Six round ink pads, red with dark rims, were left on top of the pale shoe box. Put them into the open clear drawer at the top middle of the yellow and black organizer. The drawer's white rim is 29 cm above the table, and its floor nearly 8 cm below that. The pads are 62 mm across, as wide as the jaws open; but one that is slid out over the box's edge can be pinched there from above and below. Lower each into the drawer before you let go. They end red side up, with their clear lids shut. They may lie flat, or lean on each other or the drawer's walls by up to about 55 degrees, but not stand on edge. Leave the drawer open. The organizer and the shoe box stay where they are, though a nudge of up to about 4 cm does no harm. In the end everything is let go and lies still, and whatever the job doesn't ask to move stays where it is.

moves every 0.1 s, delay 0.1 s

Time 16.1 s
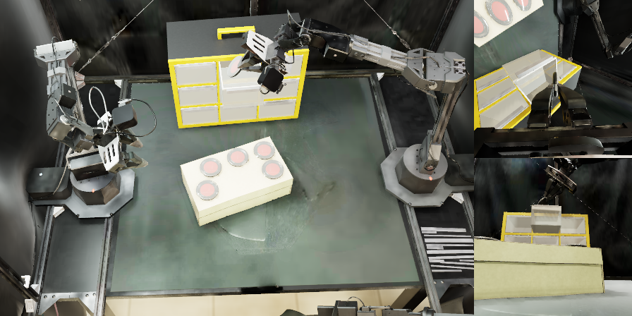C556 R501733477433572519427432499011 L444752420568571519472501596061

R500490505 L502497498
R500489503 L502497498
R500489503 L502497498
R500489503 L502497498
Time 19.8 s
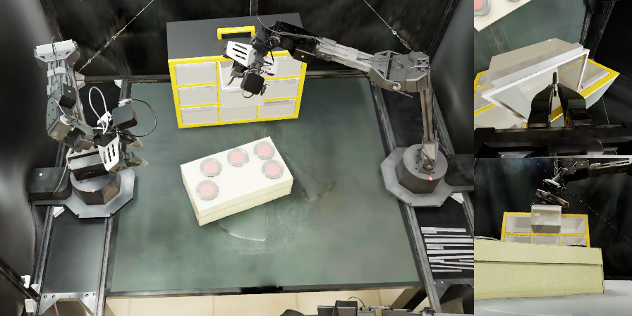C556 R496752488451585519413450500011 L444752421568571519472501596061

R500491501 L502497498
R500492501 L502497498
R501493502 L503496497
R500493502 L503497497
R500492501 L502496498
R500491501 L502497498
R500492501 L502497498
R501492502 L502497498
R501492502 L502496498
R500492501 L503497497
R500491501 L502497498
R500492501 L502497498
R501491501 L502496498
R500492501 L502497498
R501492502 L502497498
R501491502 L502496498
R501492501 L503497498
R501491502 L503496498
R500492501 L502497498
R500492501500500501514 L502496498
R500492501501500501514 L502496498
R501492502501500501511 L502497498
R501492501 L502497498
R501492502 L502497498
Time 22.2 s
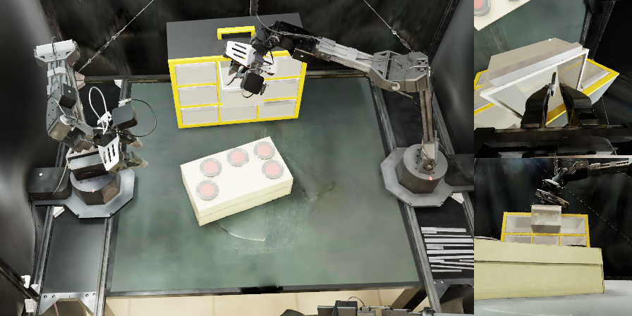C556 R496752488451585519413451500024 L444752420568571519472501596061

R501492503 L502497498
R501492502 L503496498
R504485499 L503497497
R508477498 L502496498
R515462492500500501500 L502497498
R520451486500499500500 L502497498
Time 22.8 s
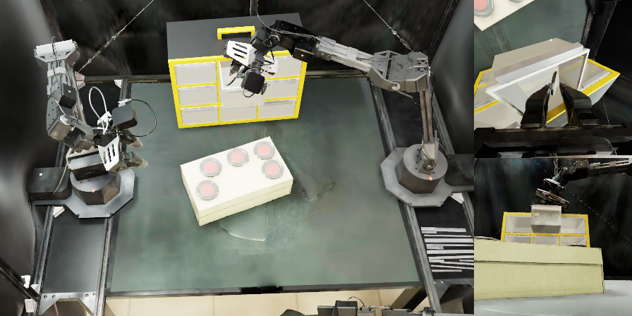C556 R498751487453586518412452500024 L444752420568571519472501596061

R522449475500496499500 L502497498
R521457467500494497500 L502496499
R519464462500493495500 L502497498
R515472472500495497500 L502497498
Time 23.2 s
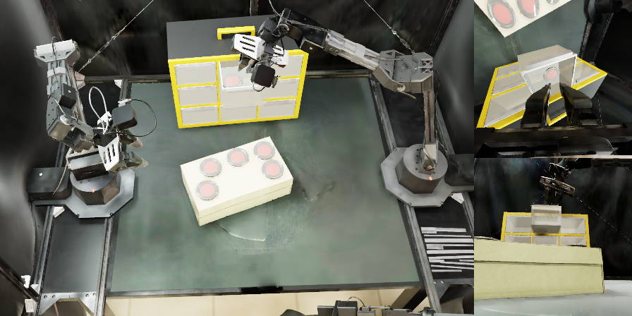C556 R504740480458589516410457497024 L444752420568571519472501596061

R515481471499495495500 L502496498
R516489467499493493500 L502497498
R517492460499491491500 L502497498
R512494471499493494500 L502496498
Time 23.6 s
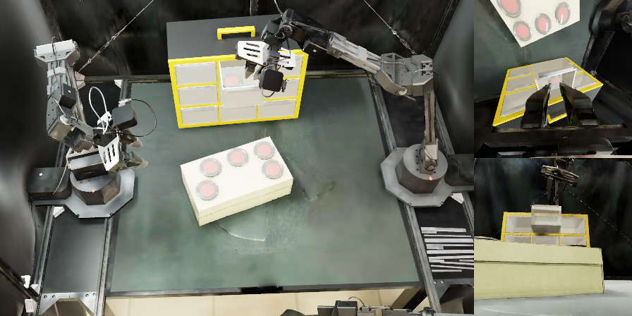C556 R509737470465593512406466491024 L444752420568571519472501596061

R510504476499494495500 L502496498
R511515478499493493500 L503497498
R514523473498492491500 L502497498
R512513477498493494500 L502496498
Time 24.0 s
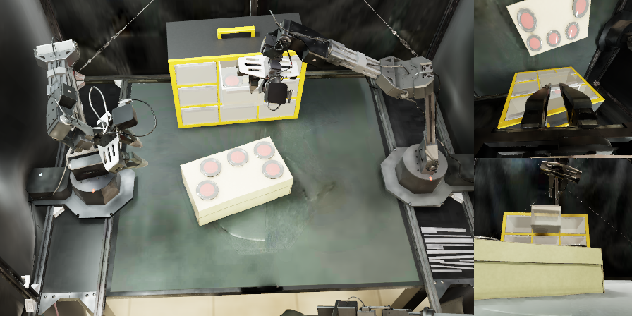C556 R512742461474596508404476484024 L444752421568571519472501596061

R511515480498494494500 L502496498
R511521482499493494500 L503497498
R513528479498492493500 L502497498
R510517483499494496500 L502496498
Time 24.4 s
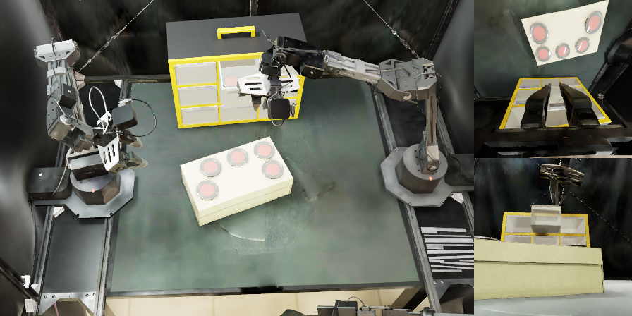C556 R515751455483599504404485477024 L444752421568571519472501596061

R510518485499495496500 L502497498
R510523485498494495500 L502496498
R511529483498493494500 L503497498
R509521486499495496500 L503496498
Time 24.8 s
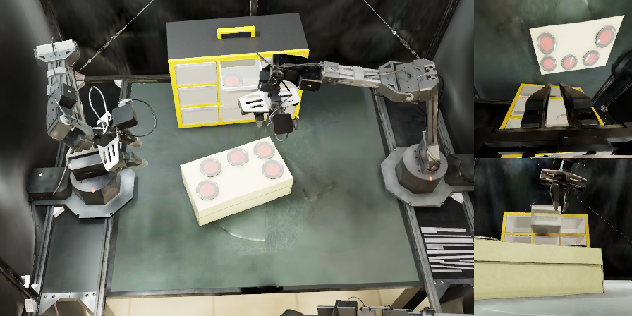C556 R518762449492600501405492470024 L444752421568571519472501596061

R508523487499496496500 L502497498
R507526489499496496500 L502496498
R507529489498495496500 L502497498
R506528491499496496500 L502497498
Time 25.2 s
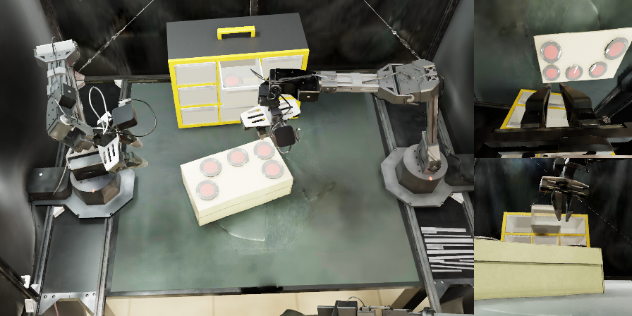C556 R520770446495600500406496467024 L444752420568571519472501596061

R505519493499497497500 L502497497
R504515494499498498500 L502496498
R503514495 L502497498
R503513497 L502497498
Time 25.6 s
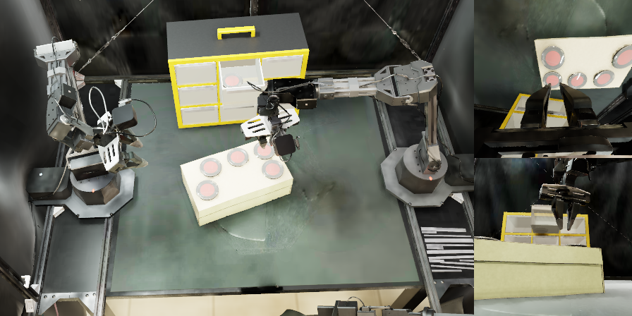C556 R521777445498600499407498464024 L444752420568571519472501596061

R502511497 L502496498
R503510497 L502496498
R503508497 L503497498
R503508496500498498500 L502497498
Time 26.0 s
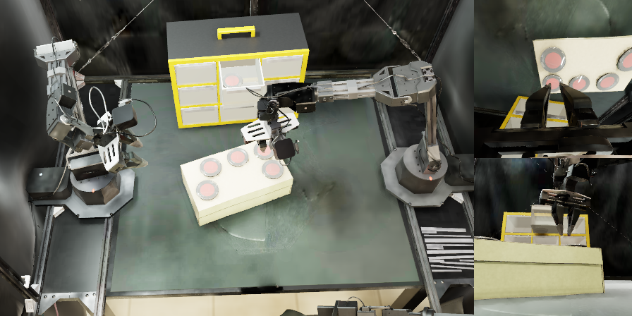C556 R521781445498600499407498464024 L444752421568571519472501596061

R503509496 L502496498
R503507497 L502496498
R503503497 L503497498
R502500497 L503497497
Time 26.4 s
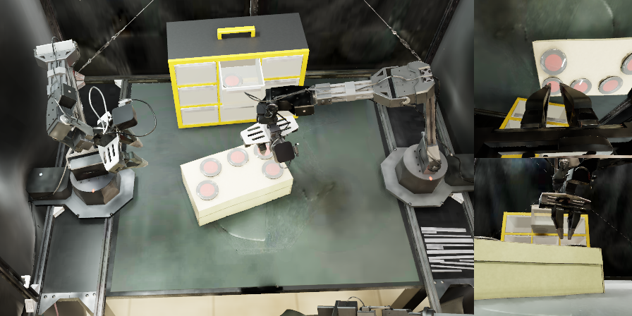C556 R521783444499600499407499464024 L444752421568571519472501596061

R502500498 L502497498
R502500498 L502496498
R502499498 L502496498
R503500498 L502496498
R502500498 L502497498
R502499498 L502496498
R502499498 L503496498
R502499498 L503496498
R502499498 L502496498
R502499499 L502496498
R502499499 L502497498
R502499499 L503497497
R502507498500499500529 L502496498
R502514497500500500529 L502496498
R502519497500500500516 L502497498
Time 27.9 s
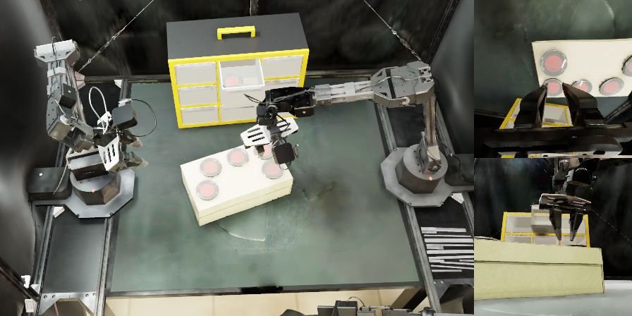C556 R521785444499600499407499463043 L444752420568571519472501596061

R502519497 L503497498
R503512495 L502496498
R504505492 L502496498
R508501484 L502497498
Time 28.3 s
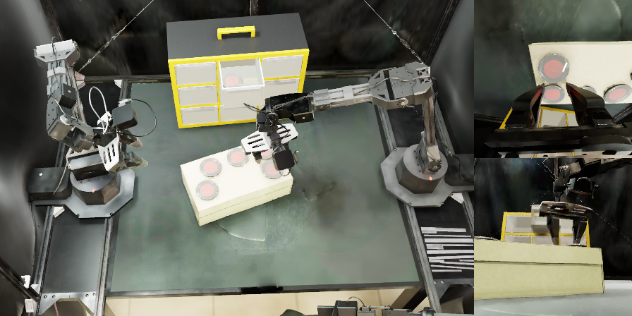C556 R522791443499600499407499463052 L444752421568571519472501596061

R512500476 L503497497
R513497475 L503497497
R511494476 L502497498
R508494483 L502496498
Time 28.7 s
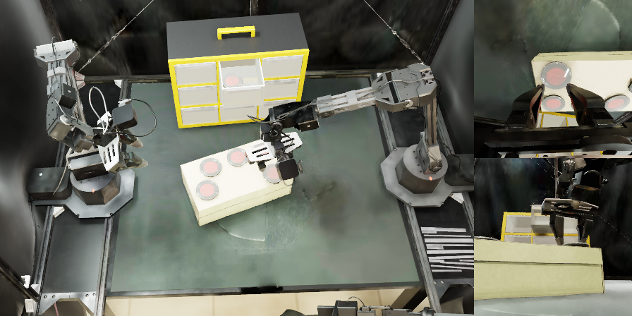C556 R525792436500600500407500463052 L444752420568571518472502596061

R506495487 L502497499
R504489495 L502496498
R503482498 L502497498
R503474498500503508500 L502497498
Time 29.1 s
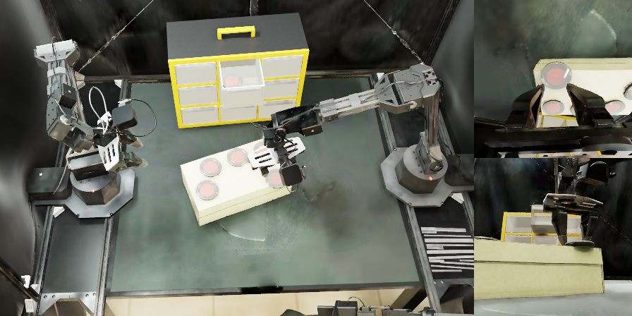C556 R527792433501600500407501462052 L444752420568571518472502596061

R500468498501507516500 L502497498
R502470495501509521500 L502497498
R506478494502509522500 L502497498
R508486492502509522500 L502497498
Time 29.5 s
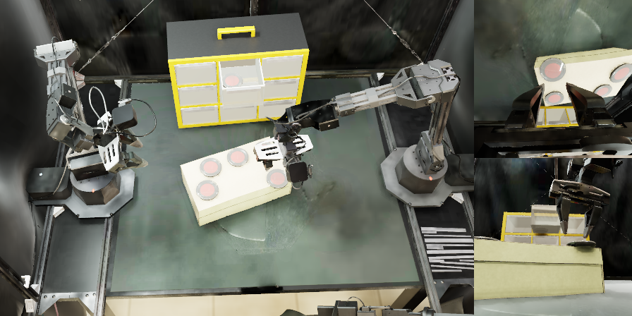C556 R527784432484599502406485471052 L444752420568571519472502596061

R510491491502508522500 L502496498
R511494490502508522500 L502497498
R511496490502508522500 L502496498
R512498489502508521500 L503496498
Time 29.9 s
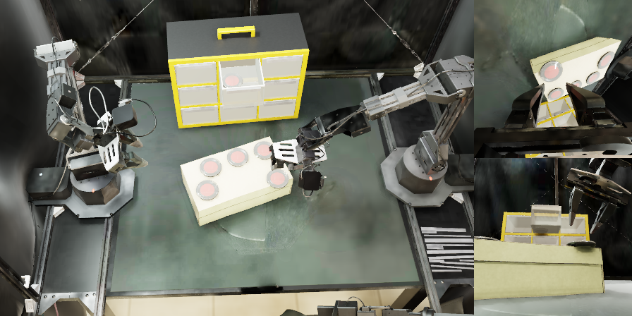C556 R530781429459591508410461482052 L444752420568571519472501596061

R511499490503508521500 L502497498
R510501490503507521500 L502497498
R510503490504507521500 L502497498
R509504491504506521500 L502497498
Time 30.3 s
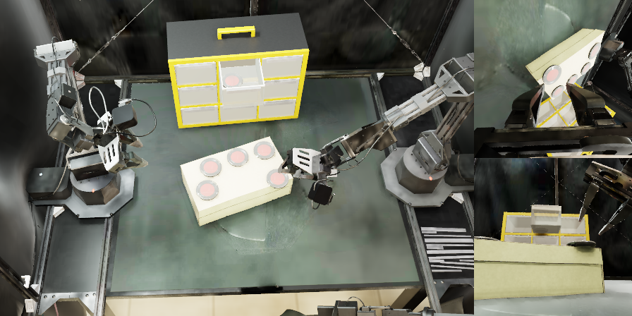C556 R534782426439577517421439493052 L444752420568571519472501596061

R508504490505506521500 L503497498
R508504491506506521500 L502496498
R508507491506506520500 L502497498
R507509493506507520500 L502496498
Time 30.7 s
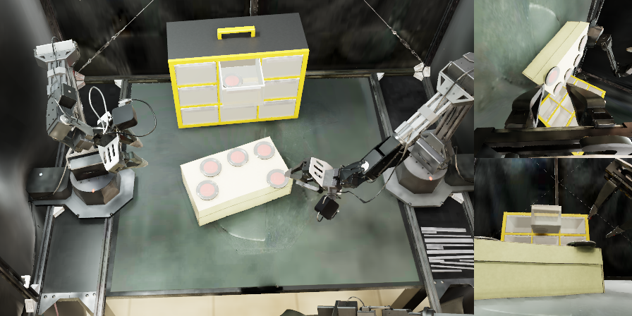C556 R536783422423558527440420500052 L444752420568571519472501596061

R506508494506507520500 L502497498
R505508495506508520500 L502496498
R504507496506508521500 L502497498
R501506498505508521500 L503496498
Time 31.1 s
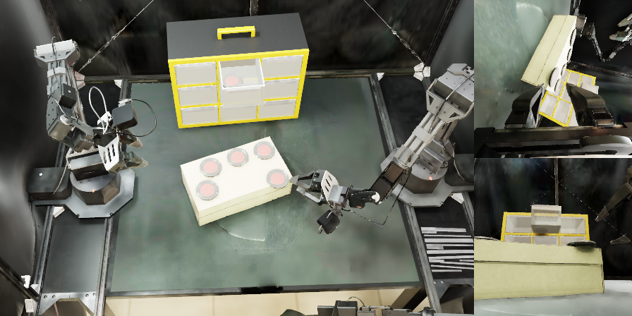C556 R538786420415536537462408502052 L444752420568571519472501596061

R498506501505509521500 L502497498
R491503505504508520500 L502496498
R486499506503507519500 L502497498
R487498506502505514500 L502497498
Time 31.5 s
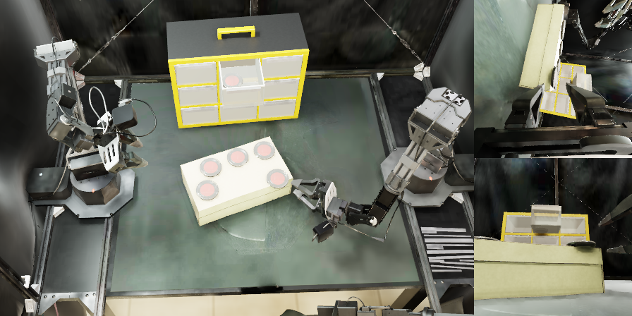C556 R537789420413514547484401500052 L444752420568571519472501596061

R488497508501504510500 L503497497
R489496507500503508500 L503497498
R491496507500503507500 L502496498
R491496506500502506500 L502497498
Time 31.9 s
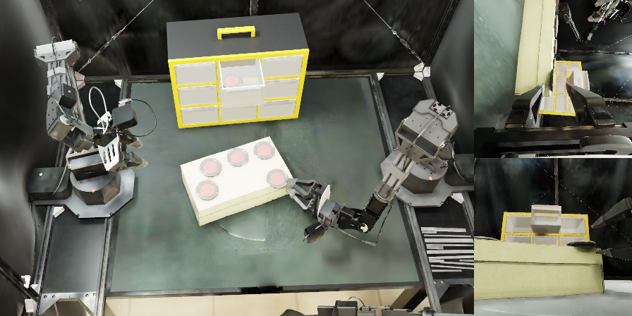C556 R533789422414504551495400499052 L444752420568571519472502596061

R491496506500502506500 L502497498
R491496507500502506500 L502497498
R493497506500502505500 L502496498
R495496504500501504500 L502497498
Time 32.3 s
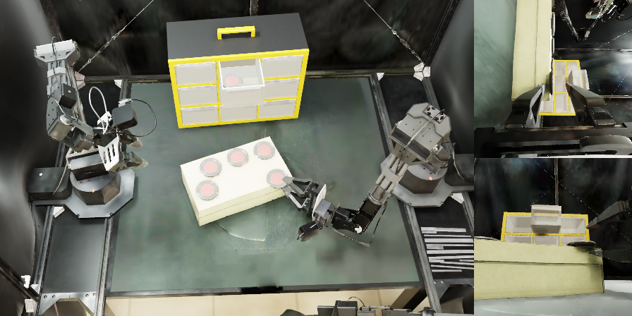C556 R531789424415500553499400498052 L444752420568571519472501596061

R497496502499501503500 L502496498
R498496501 L502497498
R499497501 L502497499
R499498502 L503496498
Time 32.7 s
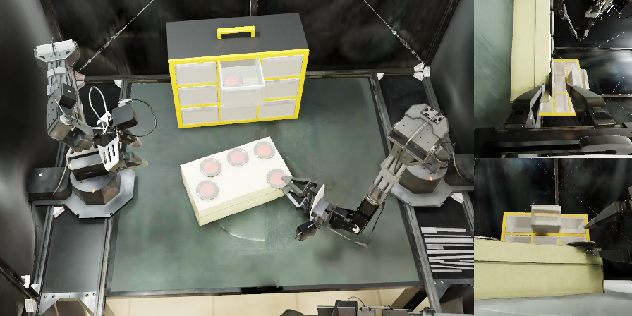C556 R530789424416499554500400498052 L444752420568571519472501596061

R499497502 L503497498
R499496502 L502496498
R499496502 L502497498
R499497502 L502497498
R499496502 L502496498
R499497502 L502496498
R499496501 L502497498
R499496502 L502497498
R499500502499500502460 L503497498
R499503501499500502460 L503496498
R499503501499500502462 L502497498
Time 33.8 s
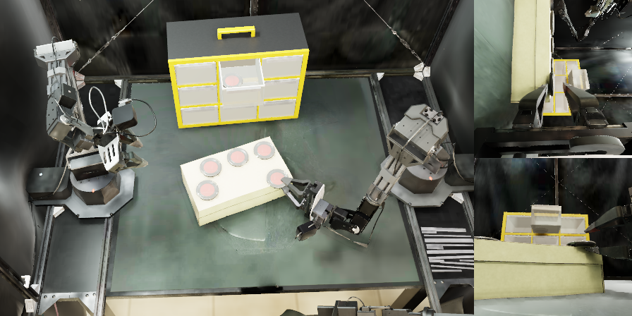C556 R530790424416499554500400498029 L444752420568571519472501596061

R498500502500500503482 L502496498
R498497501500500503490 L502497498
R499497501499500502490 L502497498
R500483499499500502490 L502497498
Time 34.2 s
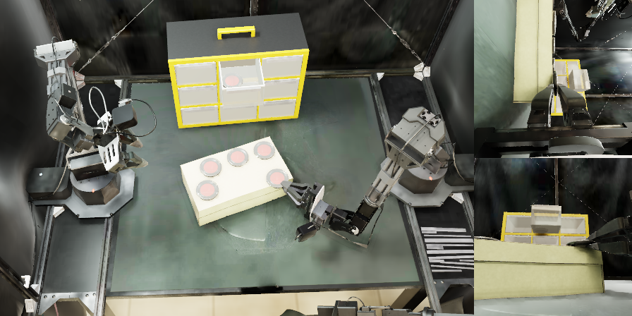C556 R530791424415498553500400498011 L444752420568571519472502596061

R501469497 L502496499
R499448501498498499490 L502497498
R497436504497496495490 L502497498
R494432515495494492490 L503497498
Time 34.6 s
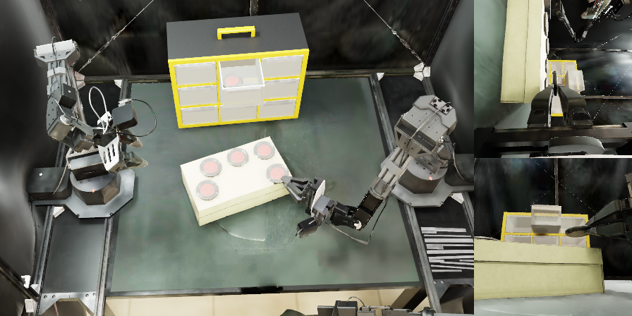C556 R529777423414503551496400498011 L444752420568571519472501596061

R491435525495493489490 L502496498
R488439534494492487490 L502497498
R486441536494491486490 L502496498
R484440536493490487490 L502497498
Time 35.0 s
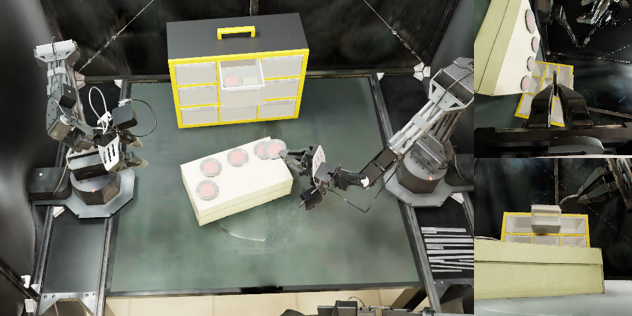C556 R526760431412519544478402499011 L444752420568571519472501596061

R482440537492490487490 L502496498
R481444537491489488490 L502497498
R486460524491493494490 L502496498
R488465522491494496490 L502497498
